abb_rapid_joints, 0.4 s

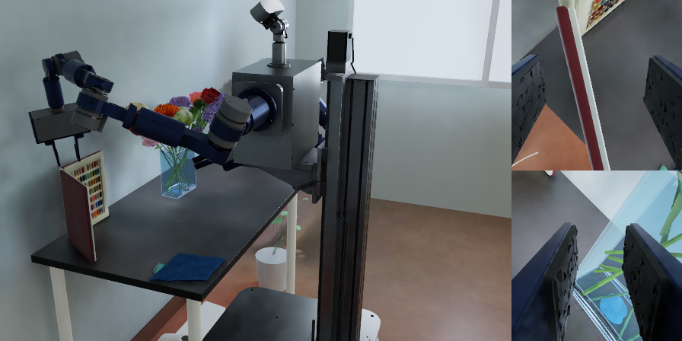R joints -120 59 89 -140 34 35 -37, 446 -203 148, 81 46 -36, 58 -68 45, 23. L joints -26 64 23 -63 -125 75 9, 627 279 295, 15 -27 -95, -67 -74 11, 51. Torso joints 507. Base. Camera -492 1564 844, 35 -87 -34, -93 -37 0
T_ROB_R: MoveAbsJ [-120.3,59.5,88.5,-139.9,33.7,35.3,-36.8], vmax, fine, tool0;
T_ROB_R: g_MoveTo 22.8;
T_ROB_L: MoveAbsJ [-26.2,64.2,23.2,-63.4,-124.7,75.2,9.2], vmax, fine, tool0;
T_ROB_L: g_MoveTo 51.2;
Set_torso [507.1];
Set_base [0.0,0.0,0.0];

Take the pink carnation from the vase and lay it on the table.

T_ROB_R: MoveAbsJ [-115.4,60.8,86.4,-141.0,34.5,41.9,-39.4], vmax, fine, tool0;
T_ROB_R: g_MoveTo 22.0;
T_ROB_L: MoveAbsJ [-25.1,62.3,21.6,-63.9,-125.5,74.4,13.1], vmax, fine, tool0;
T_ROB_L: g_MoveTo 51.8;
